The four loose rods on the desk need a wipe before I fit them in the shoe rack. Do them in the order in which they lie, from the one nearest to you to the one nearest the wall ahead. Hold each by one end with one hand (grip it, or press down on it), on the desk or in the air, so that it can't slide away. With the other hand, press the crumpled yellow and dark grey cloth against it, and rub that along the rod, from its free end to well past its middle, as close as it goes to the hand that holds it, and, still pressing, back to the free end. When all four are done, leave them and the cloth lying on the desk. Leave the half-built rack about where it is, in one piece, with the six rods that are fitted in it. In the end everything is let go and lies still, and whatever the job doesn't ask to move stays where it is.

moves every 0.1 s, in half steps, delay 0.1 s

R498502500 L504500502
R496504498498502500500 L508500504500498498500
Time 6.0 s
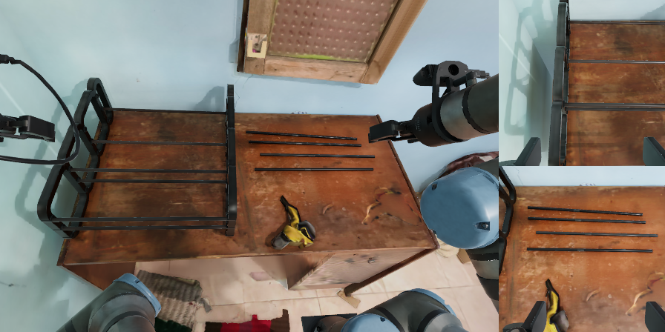C555 R591611347495588548600501509087 L409615337500588547600497506088

R486512493496508504500 L531500512496490494500
R479520487492514506500 L549500521493482490500
R461536480487524511500 L588500539489470487500
R451548475483530513500 L611500550487462483500
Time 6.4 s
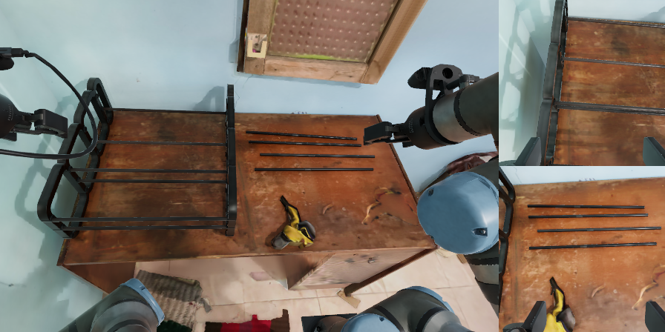C555 R588614346495589545600504502087 L416616340500590545599493514088

R436564467481538515500 L644502564483452479500
R434570463481540515500 L656502570483448479500
R430578462479542513500 L668510573483444479500
R430578462479542511500 L668516573483444481500
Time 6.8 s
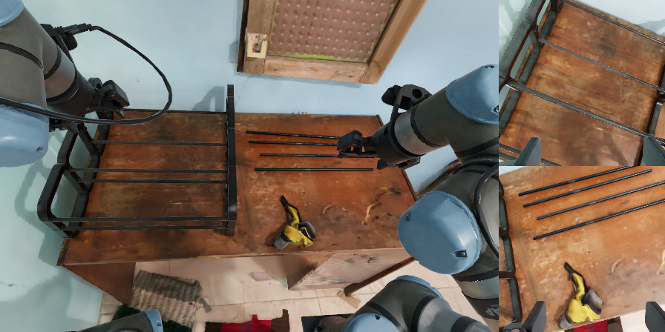C555 R576626340496594535597512478087 L442616351500594535588484544088

R428580462478544509500 L668528573481444483500
R428582462478544509500 L668536573481444485500
R428582462478544509500 L668546573481442485500
R428582462478544507500 L668550573481442487500
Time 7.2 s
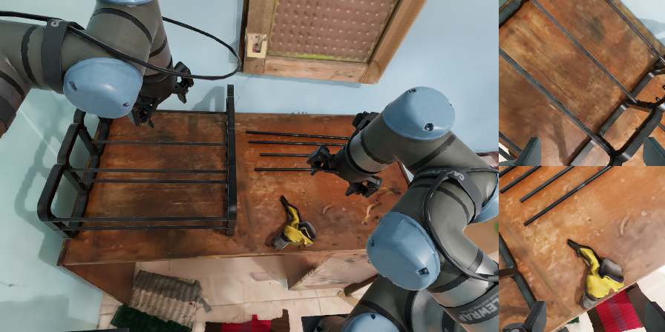C555 R563640333498597522586513450087 L473621365500597524564482575088

R434580465480544505500 L668554573479440489500
R438582469480544503500 L668554573479440491500
R455576476482542503500 L668554573482442493500
R465572480482540501500 L666554571484444495500
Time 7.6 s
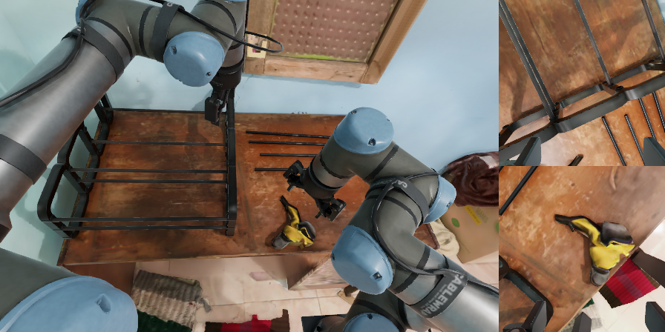C555 R551655327499600510568508427087 L504631378500599511530489595088

R481558489486532499500 L654550566484452497500
R488548493488524499500 L641546561486458499500
R496530498494514500500 L606536544490474501500
R500520498496508500500 L582530534494482500500
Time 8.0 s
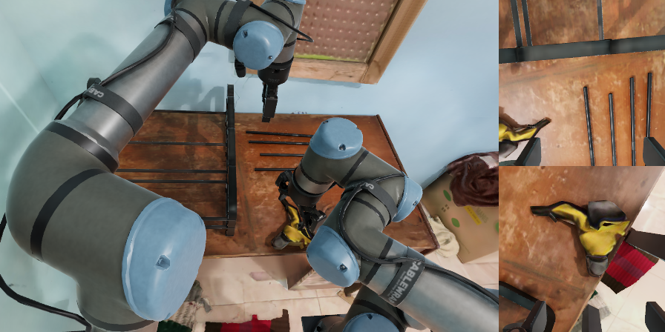C555 R548665325500600501552501415087 L531639390500600502500498600088

R502508500 L543516518498492500500
R500504500 L527510511
L508504502
L504504502
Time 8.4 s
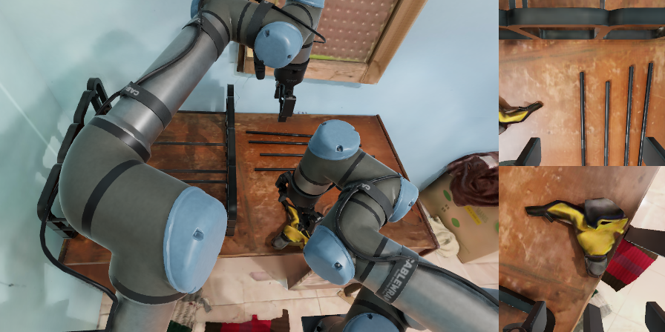C555 R548667325500600500550500414087 L540642394500600500494500600088

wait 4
R500504500 L500504500
R500506498 L500508500
R502518496 L500532500
R504530496 L500552500
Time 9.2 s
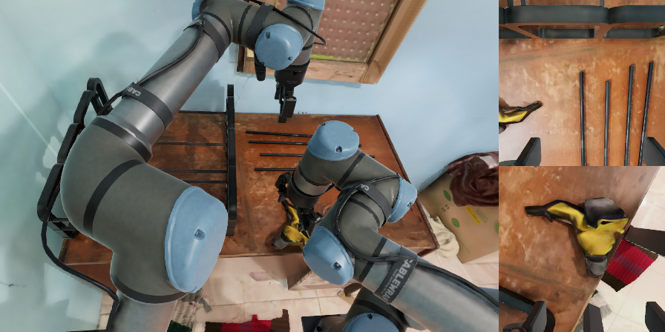C555 R547668325500600500550500413087 L540644394500600500494500600088

R504544494 L498582498500500500483
R504554492500498500500 L498596498500500500483
R504560492 L494610494500500500465
R506562492 L490612495500500500479
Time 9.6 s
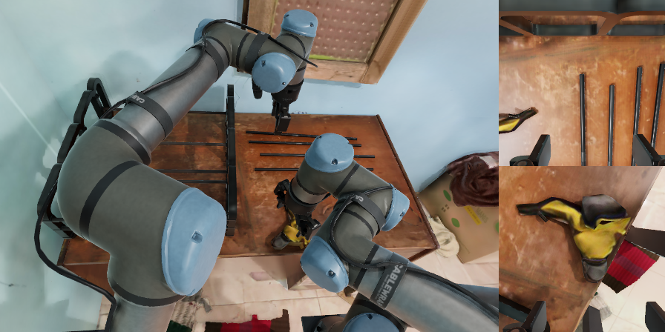C555 R548676323500600500551500414087 L540659394499600500494500600072

R504560494500498500500 L488616493500498500468
R504560494 L486614495500498500481
R502556496 L488616493500498500482
R502554496 L486616495500500500495
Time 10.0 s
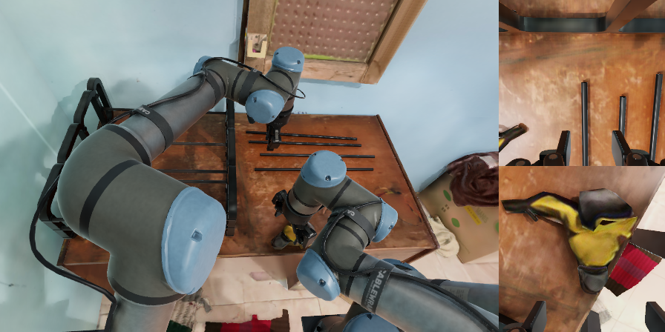C555 R549687322500600500551500414087 L538680392499600500494500600039

R502540498 L490598497
R502530500 L492580498
R500514500 L496546498
R500506500 L496526500
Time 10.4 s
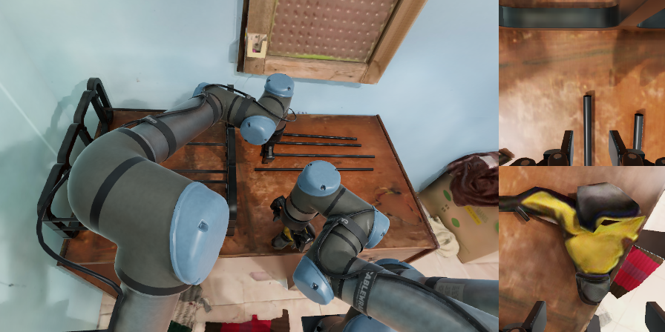C555 R549694322500600500552500414087 L536697391500600500494500600034

L498508500
L498506502
L498504500
hold
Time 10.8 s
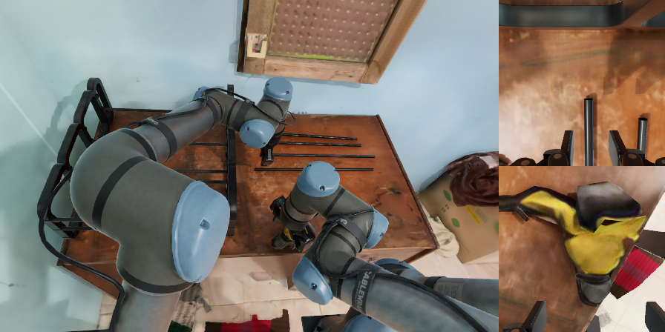C555 R549694322500600500552500414087 L536699391500600500494500600034

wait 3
R502502500
R504504502
R508512504
R510518505
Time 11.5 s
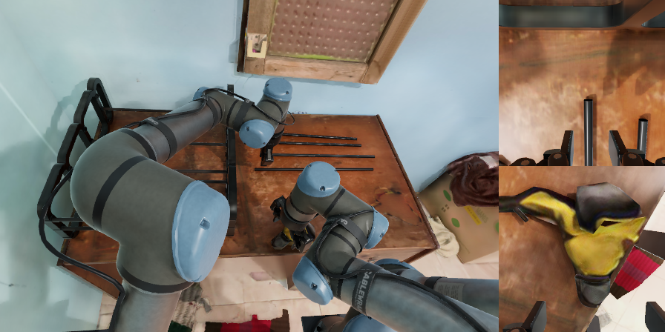C555 R549695322500600500552500414087 L536699391500600500494500600034

R510532505 L498506500
R510542505 L496512500
R508554504 L496528500
R504556502 L496538498
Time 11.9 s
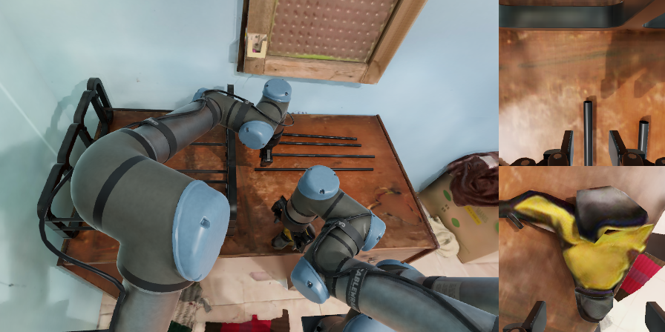C555 R551700323500600500552500414087 L536701391500600500494500600034

R502556500 L498548498
R502550500 L498550498
R502540500 L500544500
R500530500 L500536500
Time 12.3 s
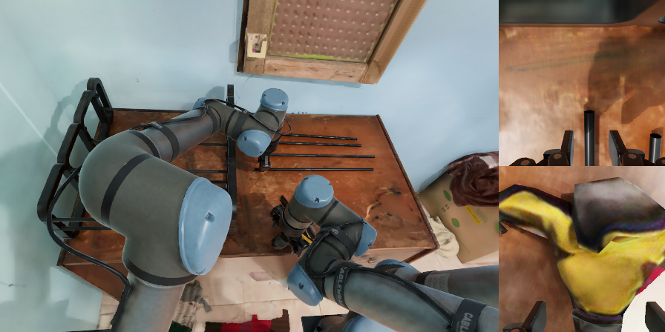C555 R551710324500600500552500414087 L535709391500600500494500600034

R500518498 L500522500
R502510498 L500512500
R502504498
hold
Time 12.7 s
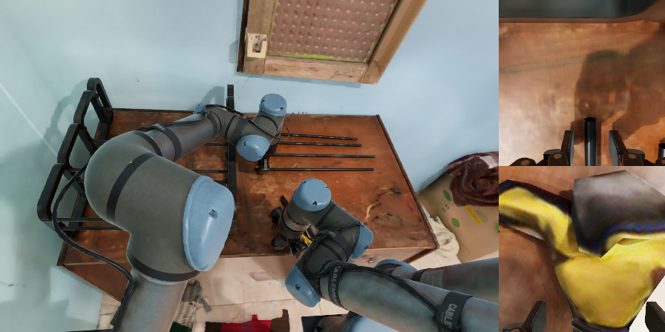C555 R551713324500600500552501414087 L535713391500600500494500600034

R502502498500498500481 L500500500500500500466
R502502500500498500481 L500500500500500500466
R502502500500500500481 L500500500500500500467
R502502498498500498495 L500500500500500500481
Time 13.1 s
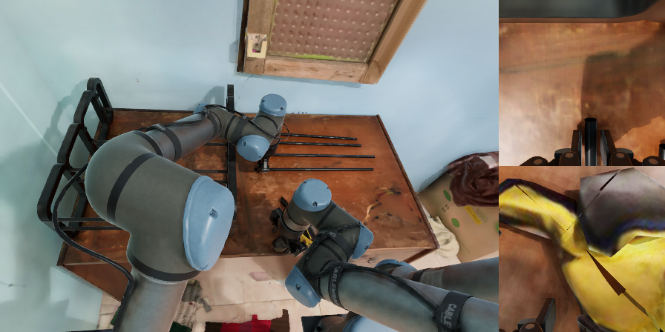C555 R551713324499600501552501415071 L535713391499600500494500600015

R502500498 L500500500500500500490
L500500500500500500490
R500500500500500500500 L500500500500500500490
R500500500
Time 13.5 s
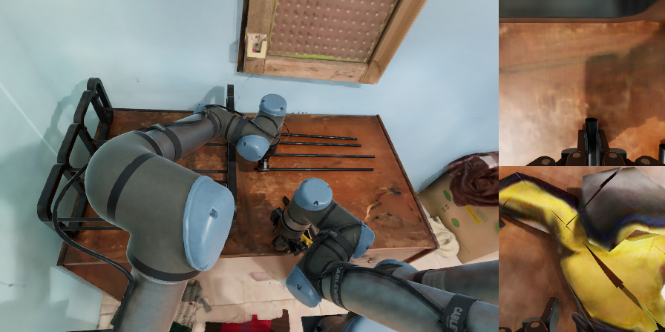C555 R551712323499600501552501415067 L535713391499600500494500600011

hold
hold
hold
R498496502
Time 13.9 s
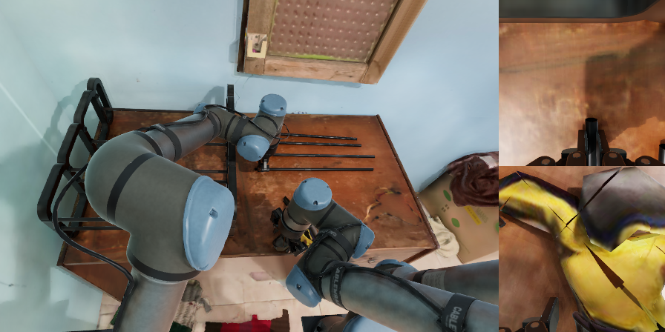C555 R551712323500600500552500415068 L535713391499600500494500600010

R498494502
R500494500500500500491
R500494500500500500491
R500492500500500500485
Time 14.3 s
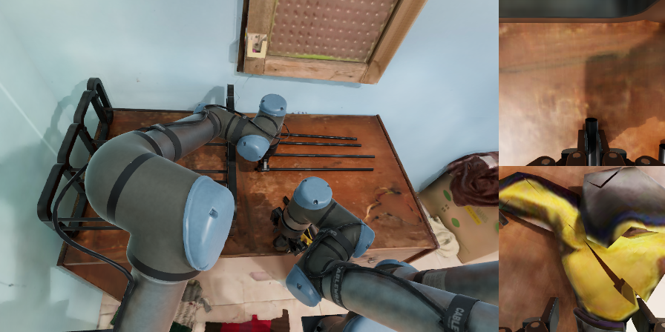C555 R551711323500600500552500415064 L535713391499600500494500600010

R500492500500500500492
R500492500500500502487
R500494500500500502491
R500496500500500500460
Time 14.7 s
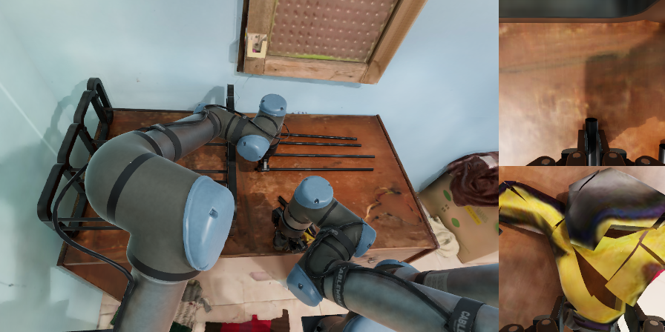C555 R551710323499600500552501415054 L535713391499600500494500600010

R500500500500500500460
R500500500502500500460
R500500500500500500460
R500500500500500498460
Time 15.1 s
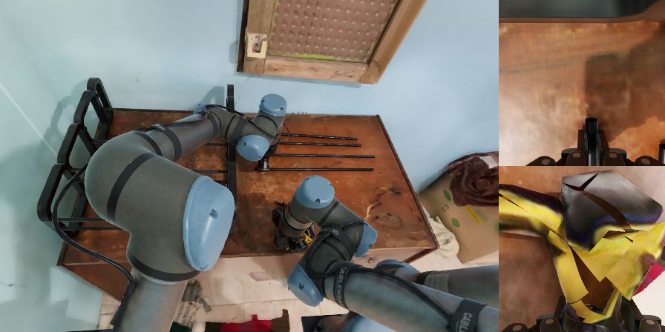C555 R551709323499600501552501415051 L535713391499600500494500600010

hold
hold
hold
hold
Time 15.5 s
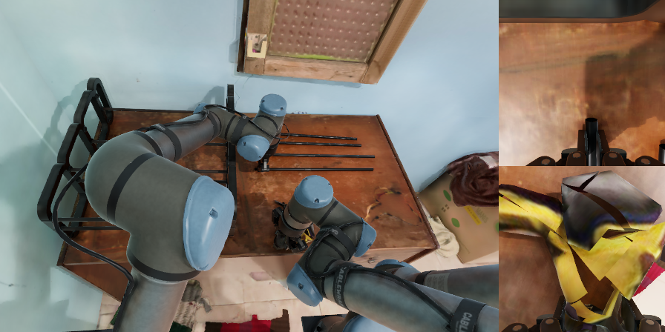C555 R551709323499600500552501415051 L535713391499600500494500600010

hold
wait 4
R502496500
R502492500
R502478502500502502490
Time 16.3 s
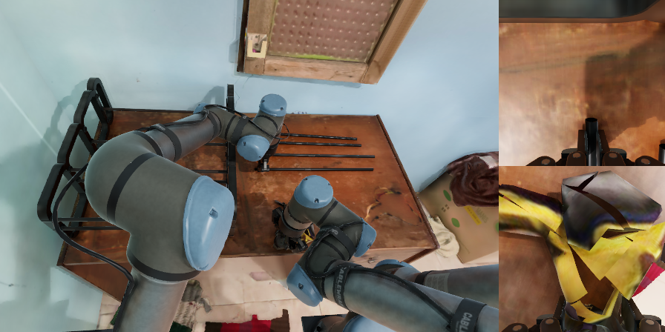C555 R551709323500600500552500415051 L535713391499600500494500600010

R502468506500506502490
R513464515500524502490
R523466525500538502490
R546478542500564502490
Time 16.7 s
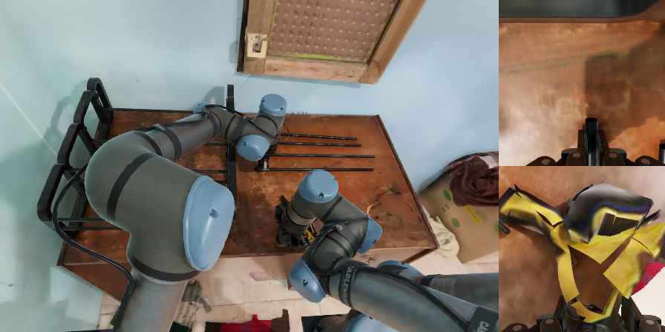C555 R552704325499600500545500411051 L535713391499600500494500600010

R561488553500580504490
R587498561500596504490
R602498565500598504490
R620500568498600506490 L500496500
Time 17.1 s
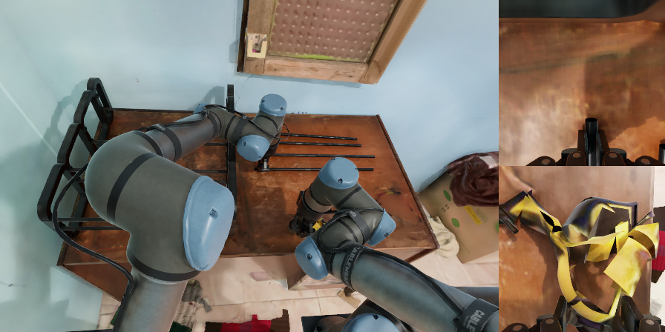C555 R565702334497600501494501400051 L535713391499600500494500600010

R626500567496600506490 L500494500
R632500567496600506490 L500492500
R632498567496602506490 L500488500500502500490
R634498569496602506490 L502488502500508500490
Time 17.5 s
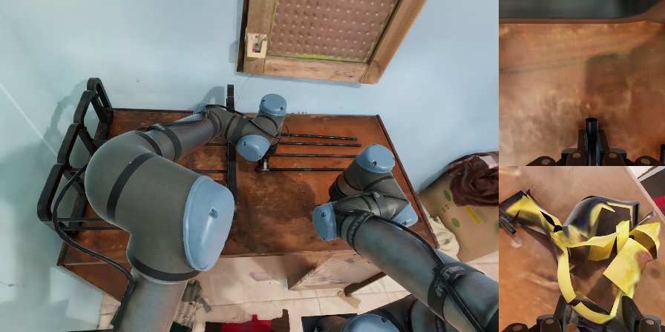C555 R588702347495600501435498424051 L535713391499600500494500600010

R634498569494602508490 L502490502502512500490
R630500567492598508490 L504494502502518500490
R628500563492598508490 L504498500500522500490
R613500556492584506490 L506496500500524500490
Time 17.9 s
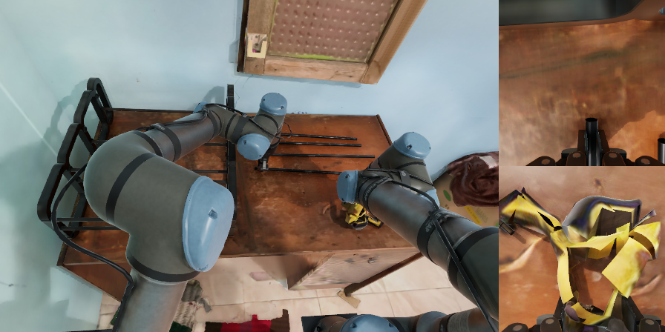C555 R613702359491600502403492479051 L535712391499600500502500600011

R605500549494574504490 L506498500500524500490
R580500534496546504490 L504498500500524500490
R565500523498530502490 L504498500500524500490
R539502510500512502490 L504500500500518500490
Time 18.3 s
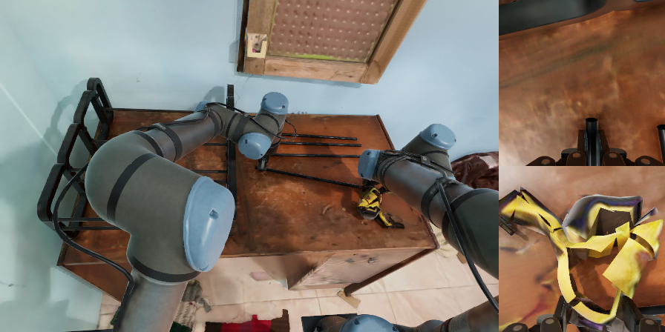C555 R631702367489599503403489521051 L536712391499600500517500598011

R526504505 L504502500500514500490
R512506501 L504506500500508500490
R506506502 L502508500
R502504502 L502506500
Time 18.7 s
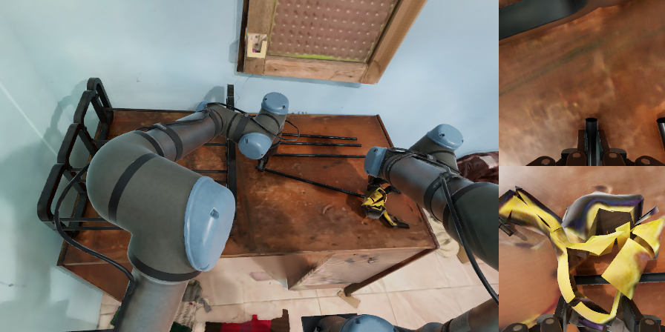C555 R635703368489599503404488525051 L536712391499600500525500597011

hold
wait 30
R498502496
R498504494
R498506492
